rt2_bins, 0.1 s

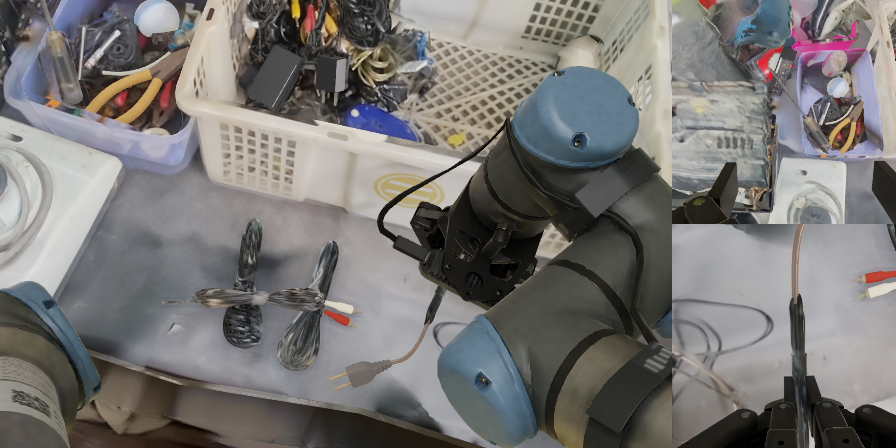R 328 -139 91, 1 4 -100, 24 97 4, 9. L 376 395 435, 49 0 -87, 1 -100 1, 88. Camera -1 1 797, 44 -1 -90, 21 -97 12

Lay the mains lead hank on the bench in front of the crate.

0 131 115 119 125 129 155 255 128 128 128 128 128 128 0
